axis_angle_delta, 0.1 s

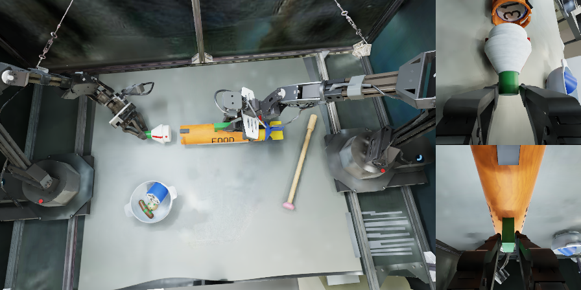R 128 -58 90, 2 68 -73, -100 4 1, 16. L 144 204 31, -58 -64 -50, -66 3 75, 23. Camera -181 -17 835, 32 -1 -95, -9 -100 -1

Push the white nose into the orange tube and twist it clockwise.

right position: 0.0 0.0 0.0; rotation: 0.05 -0.14 0.99 0.1; gripper: 0.0
left position: -0.5 -0.9 -0.1; rotation: 0.30 0.89 -0.33 1.8; gripper: 0.8
